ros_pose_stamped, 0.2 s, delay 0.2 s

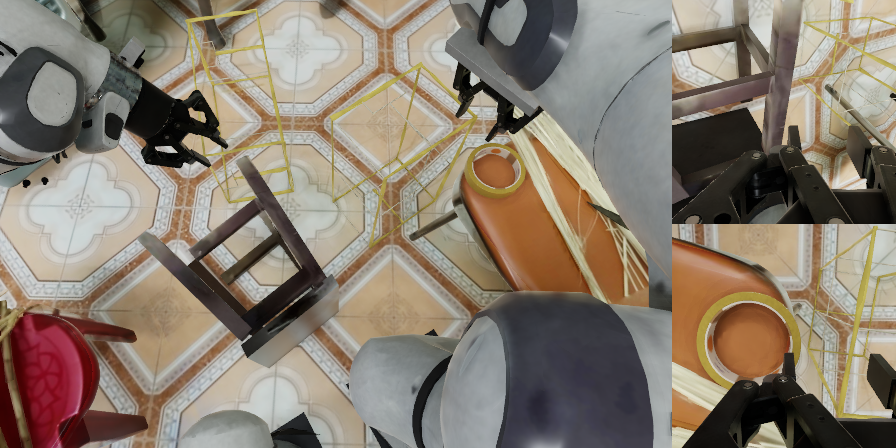R 297 -416 485, -3 16 -99, 98 22 0, 56. L 503 -37 432, -23 -43 -87, 12 -90 41, 39. Camera 66 -17 1058, 32 -19 -93, -52 -86 0
right_pose: {position: {x: 0.2969, y: -0.4157, z: 0.4853}, orientation: {x: -0.623, y: -0.778, z: -0.054, w: 0.064}}
right_gripper: {position: 0.0562}
left_pose: {position: {x: 0.5029, y: -0.0369, z: 0.4316}, orientation: {x: 0.967, y: 0.035, z: -0.128, w: 0.219}}
left_gripper: {position: 0.0391}

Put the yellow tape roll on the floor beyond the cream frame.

right_pose: {position: {x: 0.2899, y: -0.4209, z: 0.4835}, orientation: {x: -0.611, y: -0.789, z: -0.042, w: 0.058}}
right_gripper: {position: 0.0564}
left_pose: {position: {x: 0.4991, y: -0.0356, z: 0.4352}, orientation: {x: 0.966, y: 0.030, z: -0.131, w: 0.220}}
left_gripper: {position: 0.0393}
